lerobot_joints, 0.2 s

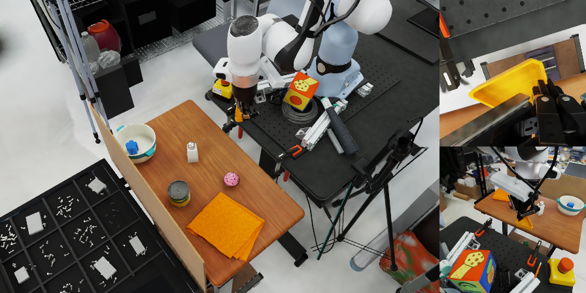R joints -7 -2 6 -157 0 151 11, 377 -6 102, -8 3 -100, 24 97 1, 1. Camera 871 544 939, -34 -48 -81, -81 58 0
{"j1.pos": -7.5, "j2.pos": -2.0, "j3.pos": 5.8, "j4.pos": -157.0, "j5.pos": 0.0, "j6.pos": 150.5, "j7.pos": 11.4, "grip.pos": 1}

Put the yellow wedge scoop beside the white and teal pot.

{"j1.pos": -9.5, "j2.pos": 6.5, "j3.pos": 3.8, "j4.pos": -148.1, "j5.pos": -2.8, "j6.pos": 148.8, "j7.pos": 9.3, "grip.pos": 0}
